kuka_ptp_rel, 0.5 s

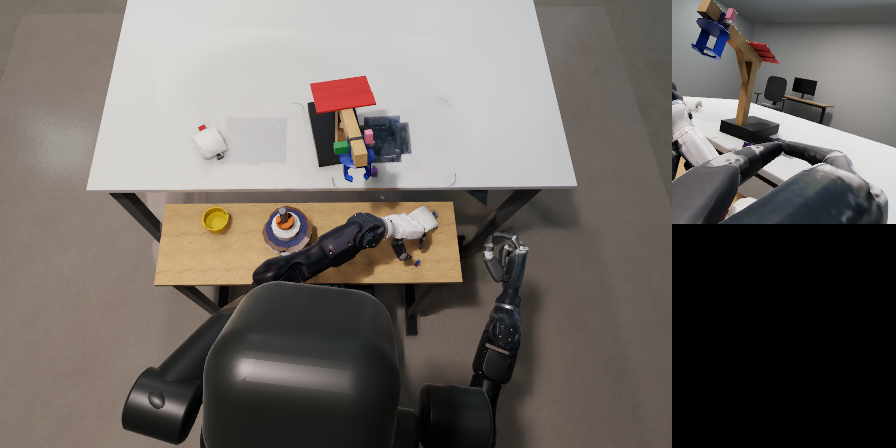R joints 8 -19 -21 -11 16 -1 2, 382 -376 146, 77 61 15, 58 -79 21, 0, tips -2 99 165, 6 127 168, -6 102 117, -26 105 118, -44 107 116. L joints -56 -14 -50 49 34 4 -31, 389 -232 -24, -33 -35 -87, 72 -70 1, 27, tips -6 80 181, -5 131 185, 9 98 122, 27 101 123, 45 104 119. Camera 12 -37 1085, 37 1 -93, 4 -100 0

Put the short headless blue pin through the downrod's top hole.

L: PTP_REL {A1 0.33, A2 -1.30, A3 -0.35, A4 2.71, A5 0.39, A6 -0.82, A7 1.85}
L: GRIP(24.3)
